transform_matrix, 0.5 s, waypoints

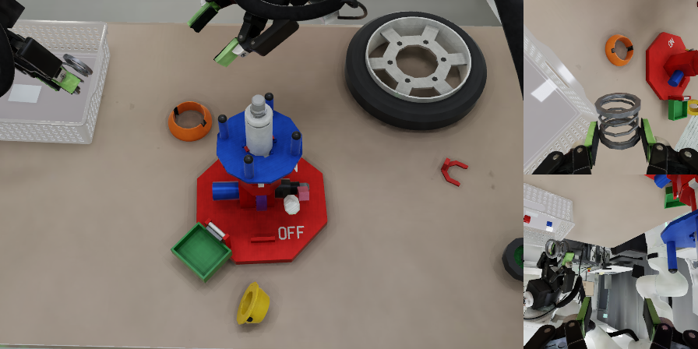R 488 72 273, -46 71 -54, -84 -54 0, 60. L 513 295 151, -11 -62 -78, -50 -64 58, 48. Camera -13 -8 861, 47 2 -88, 2 -100 -1
right matrix: 0.288 -0.841 -0.458 0.488 -0.453 -0.542 0.708 0.072 -0.844 0.004 -0.537 0.273; gripper: 0.060
left matrix: 0.857 -0.504 -0.106 0.513 -0.454 -0.644 -0.616 0.295 0.242 0.576 -0.781 0.151; gripper: 0.048

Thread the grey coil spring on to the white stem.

right matrix: 0.251 -0.844 -0.474 0.467 -0.410 -0.536 0.738 0.131 -0.877 0.009 -0.481 0.282
left matrix: 0.603 -0.744 -0.288 0.466 -0.607 -0.193 -0.771 0.228 0.518 0.640 -0.568 0.204; gripper: 0.008
